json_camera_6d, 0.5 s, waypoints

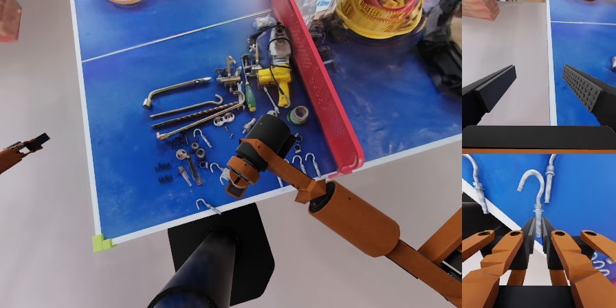R 28 98 590, 3 23 97, 48 -86 18, 9. L -601 -42 562, -16 -50 85, 95 -31 -1, 72. Base. Camera 651, -5 -23 -97
{"right": {"position": [0.028, 0.098, 0.590], "rotation": [-0.875, -0.465, 0.136, 0.483, -0.856, 0.184], "gripper": 0.009}, "left": {"position": [-0.601, -0.042, 0.562], "rotation": [-0.270, -0.809, -0.522, 0.950, -0.313, -0.006], "gripper": 0.072}, "base": [0.000, 0.000, 0.000]}

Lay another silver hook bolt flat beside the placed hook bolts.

{"right": {"position": [0.099, 0.093, 0.588], "rotation": [-0.401, -0.888, 0.226, 0.915, -0.400, 0.053], "gripper": 0.006}, "left": {"position": [-0.602, -0.041, 0.562], "rotation": [-0.270, -0.808, -0.523, 0.950, -0.313, -0.006], "gripper": 0.072}, "base": [0.000, 0.000, 0.000]}
